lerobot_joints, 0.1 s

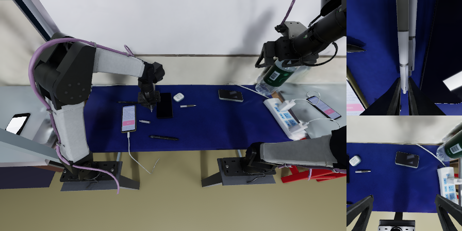R joints -12 75 90 -79 -6 -12, 274 -350 302, 44 2 -90, 3 -100 -1, 90. L joints -35 119 80 -51 0 -39, 308 96 22, 0 0 -100, 8 -100 0, 10. Camera -87 -1 563, 53 -3 -85, -3 -100 1
{"right_j1.pos": -12.1, "right_j2.pos": 75.0, "right_j3.pos": 90.1, "right_j4.pos": -79.5, "right_j5.pos": -6.2, "right_j6.pos": -11.8, "right_grip.pos": 100, "left_j1.pos": -34.9, "left_j2.pos": 119.1, "left_j3.pos": 79.9, "left_j4.pos": -50.8, "left_j5.pos": 0.0, "left_j6.pos": -39.2, "left_grip.pos": 11}

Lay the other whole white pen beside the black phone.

{"right_j1.pos": -12.1, "right_j2.pos": 75.0, "right_j3.pos": 90.1, "right_j4.pos": -79.5, "right_j5.pos": -6.2, "right_j6.pos": -11.8, "right_grip.pos": 100, "left_j1.pos": -35.8, "left_j2.pos": 119.6, "left_j3.pos": 79.2, "left_j4.pos": -50.3, "left_j5.pos": -0.1, "left_j6.pos": -38.7, "left_grip.pos": 0}
